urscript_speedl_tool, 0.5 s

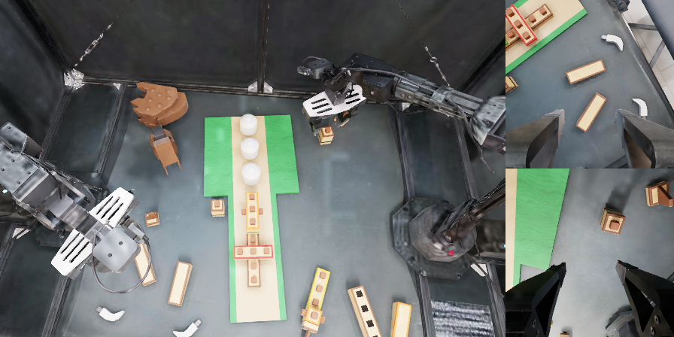R 199 736 478, -3 100 2, 93 2 37, 59. L -216 622 132, 29 94 -19, -55 1 -83, 48. Camera 867, 1 90 44, 100 -1 0

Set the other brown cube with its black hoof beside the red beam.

speedl(in_tool([0.038, 0.050, 0.047, -0.04, -0.07, 0.30]), a=5) # right
rq_move(14) # right
speedl(in_tool([0.000, 0.000, 0.000, 0.00, 0.00, 0.00]), a=5) # left
rq_move(61) # left
